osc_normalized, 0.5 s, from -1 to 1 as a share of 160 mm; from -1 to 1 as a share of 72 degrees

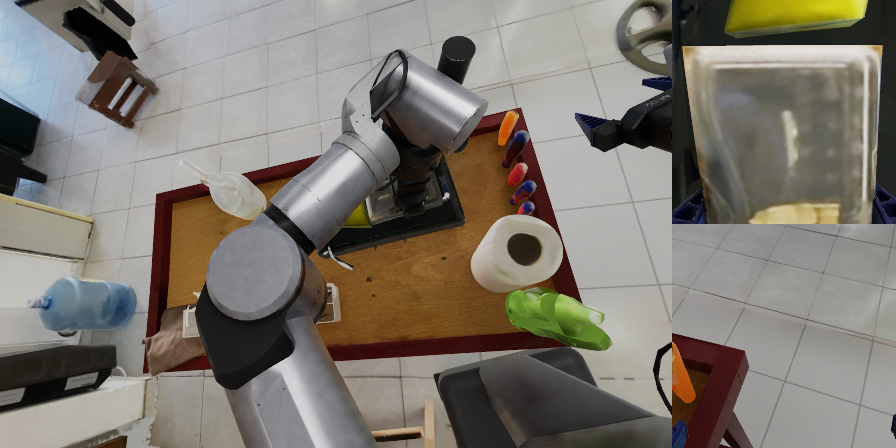R 444 -229 164, 82 10 -57, 13 -99 1, 103. L 437 127 102, 2 24 -97, 100 -8 0, 74. Camera 208 138 703, 33 20 -92, -25 -92 -29

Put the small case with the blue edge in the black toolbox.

[0.000, 0.000, 0.000, 0.000, 0.000, 0.000, -1.00, 0.007, -0.002, -0.245, -0.001, 0.001, -0.001, 0.35]
